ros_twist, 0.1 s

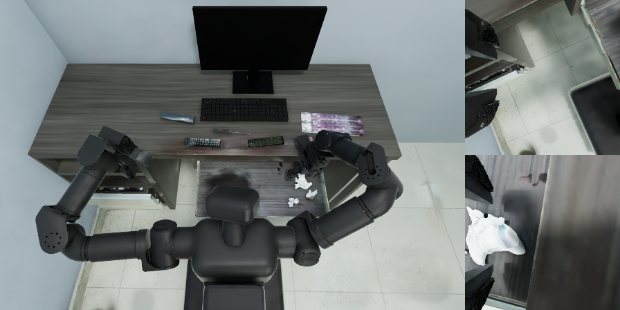R 342 -323 20, 0 -1 -100, 17 -99 1, 82. L 320 408 173, 0 0 -100, -91 42 0, 45. Camera -148 3 1159, 48 0 -88, 0 -100 0

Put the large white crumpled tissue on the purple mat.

right_twist: {linear: {x: -0.002, y: 0.001, z: -0.012}, angular: {x: 0.05, y: -0.04, z: -0.01}}
right_gripper: {position: 0.042}
left_twist: {linear: {x: 0.000, y: 0.000, z: 0.000}, angular: {x: 0.00, y: 0.00, z: 0.00}}
left_gripper: {position: 0.045}
